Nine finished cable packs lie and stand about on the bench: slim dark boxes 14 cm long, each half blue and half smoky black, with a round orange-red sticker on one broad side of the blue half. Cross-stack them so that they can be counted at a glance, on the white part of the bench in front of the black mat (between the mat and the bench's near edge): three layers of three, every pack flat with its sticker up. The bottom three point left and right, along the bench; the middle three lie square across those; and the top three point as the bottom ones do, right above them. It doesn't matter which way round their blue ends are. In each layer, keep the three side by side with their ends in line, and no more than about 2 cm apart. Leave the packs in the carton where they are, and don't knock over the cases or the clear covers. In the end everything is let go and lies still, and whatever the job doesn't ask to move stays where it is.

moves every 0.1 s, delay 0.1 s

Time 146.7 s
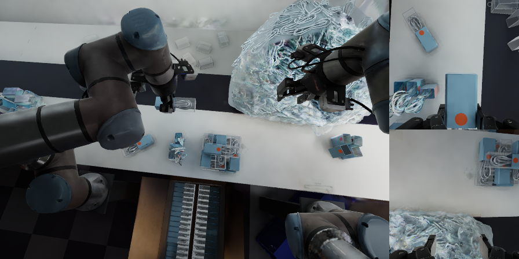C571 R567628316487598513401486510062 L470638318500600500508500600042

L502497499
L501498500
hold
hold
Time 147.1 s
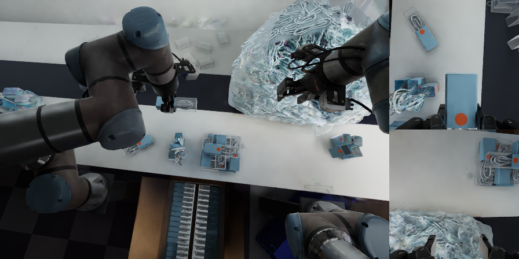C571 R567628316487598513401486510062 L471637318500600500508500600042

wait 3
L513506496
L547520486500501500490
L589541470
L624562451500503500490
L606554455
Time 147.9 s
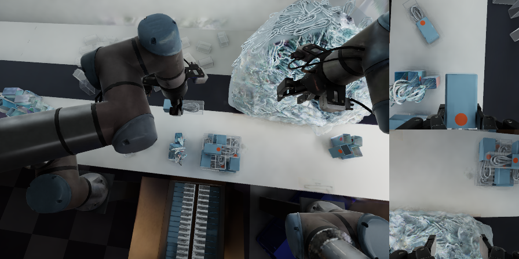C571 R567628316487598513401486510062 L484643314499600500508500600042

L607562446
L586554450
L562540462
L540527474
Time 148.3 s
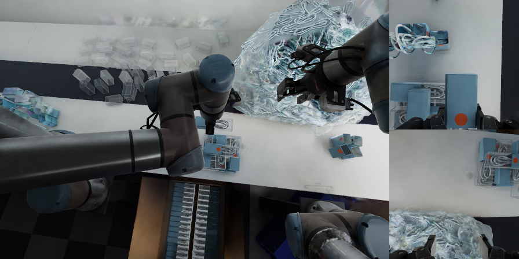C571 R567628316487598513401486510062 L506655304499600500510500599042

L522515485
L511507492
L505503496
L502501498
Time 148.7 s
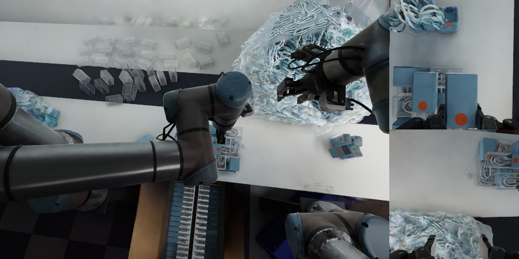C571 R567628316487598513401486510062 L514660299499600500510500599042

hold
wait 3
L499506500
L499512500
L499516500
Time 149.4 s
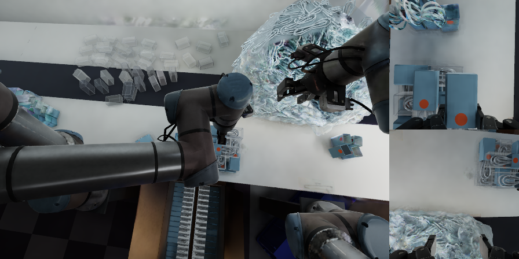C571 R567628316487598513401486510062 L514660299500600500510500599042

L499521499
L499523498
L499524497
L499525497
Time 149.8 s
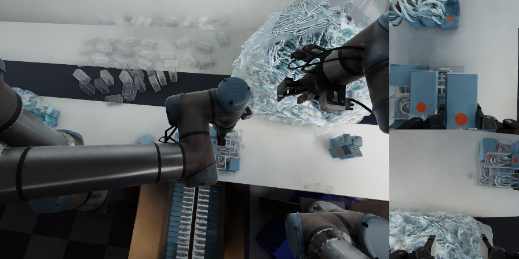C571 R567628316487598513401486510062 L514665299500600500510500599042

L499521497
L499517498
L499514498
L499510499
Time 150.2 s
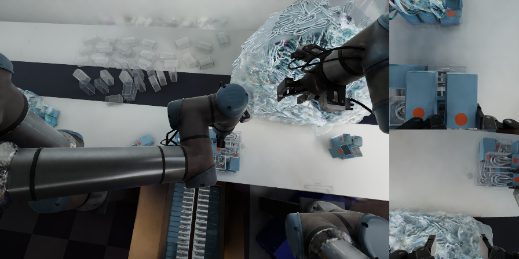C571 R567628316487598513401486510062 L514670298500600500510500599042

L499507499
L499505502500501500514
L499503505500501500513
L499502505500501500513
